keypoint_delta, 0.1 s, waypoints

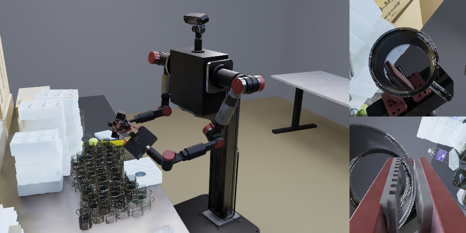R -297 679 1675, 6 -15 -99, -28 95 -16, 8. L -248 660 1623, -72 -39 57, 67 -61 43, 69. Base. Camera 964, 0 34 94, 100 0 0

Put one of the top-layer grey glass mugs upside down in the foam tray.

R500498500499506499502495501 L499499500504498503497503499 B500500500
